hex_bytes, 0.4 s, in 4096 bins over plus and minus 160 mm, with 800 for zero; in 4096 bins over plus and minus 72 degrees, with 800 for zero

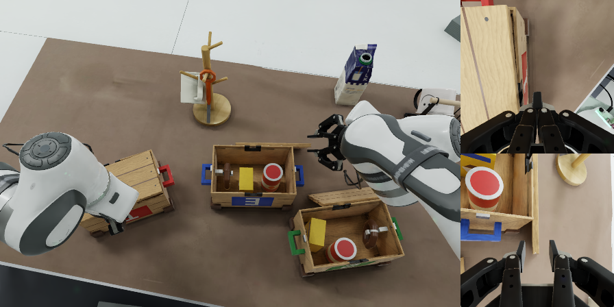R 212 735 400, -50 77 39, 3 -43 90, 34. L -264 746 211, 1 100 0, 34 0 -94, 0. Camera 880, -1 89 45, 100 1 0

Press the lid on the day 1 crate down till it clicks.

8057FF7FC8068008049C38038047FF800800800FF0
